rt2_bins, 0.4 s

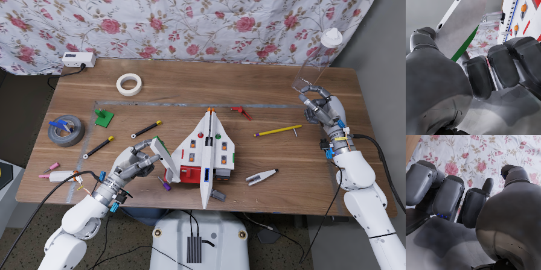R 594 -302 333, 44 89 11, -87 40 29, 19, tips -36 -153 231, -33 -178 232, -13 -144 135, 8 -147 132, 28 -154 129. L 403 130 291, 8 -97 22, 86 -4 -51, 48, tips -64 138 226, -65 198 227, -25 147 126, -5 154 128, 13 161 121. Camera 149 4 947, 43 0 -90, 2 -100 1

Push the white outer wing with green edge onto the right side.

0 128 128 128 128 128 128 198 128 128 128 128 128 128 128 128 128 128 128 128 128 128 128 140 112 165 19 166 121 253 128 128 128 128 128 128 128 128 128 128 128 128 128 128 128
